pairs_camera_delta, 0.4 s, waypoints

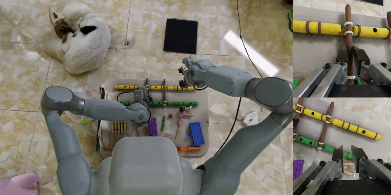R 189 -54 1244, -11 19 98, 93 -31 17, 16. L 1 -23 1359, 15 -33 93, 98 -5 -17, 11. Camera 1285, 0 -35 -94

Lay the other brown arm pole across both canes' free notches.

R: position x=+0 y=+0 z=+0 rotation rx=+0.0 ry=+0.0 rz=-0.1 grip=-1 | L: position x=+1 y=+3 z=+5 rotation rx=+0.0 ry=+0.1 rz=+0.0 grip=-11
